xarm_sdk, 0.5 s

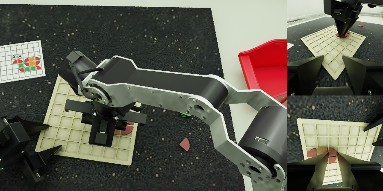R 268 15 19, 9 8 -99, 18 98 9, 23. L 238 132 14, 47 -67 -58, -84 -55 -5, 54. Camera 9 3 691, 44 -11 -89, -5 -99 10
right.set_servo_cartesian([267.6, 14.7, 18.5, 174.8, 4.3, 169.3])
right.set_gripper_position(226)
left.set_servo_cartesian([237.9, 131.8, 14.2, -175.1, -54.4, -60.7])
left.set_gripper_position(518)

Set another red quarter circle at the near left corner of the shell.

right.set_servo_cartesian([267.7, 16.2, 18.8, 174.6, 4.5, 169.5])
right.set_gripper_position(372)
left.set_servo_cartesian([222.2, 144.6, -7.9, -179.0, -48.5, -56.1])
left.set_gripper_position(507)
